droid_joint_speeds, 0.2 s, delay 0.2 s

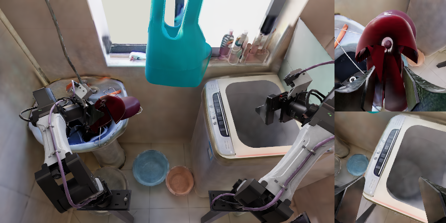R joints -45 65 87 -72 -56 -48, 244 -334 1130, 84 33 -43, 39 -92 6, 87. L joints 33 74 62 -48 62 57, 301 301 1001, 68 -61 -41, -68 -74 -1, 44. Camera -160 24 1664, 57 -1 -82, 1 -100 1

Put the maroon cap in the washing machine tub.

[0.49, 0.03, -0.26, 0.27, 0.05, 0.00, 0.00, -0.35, 0.18, 0.12, -0.09, -0.01, 0.18, 1.00]
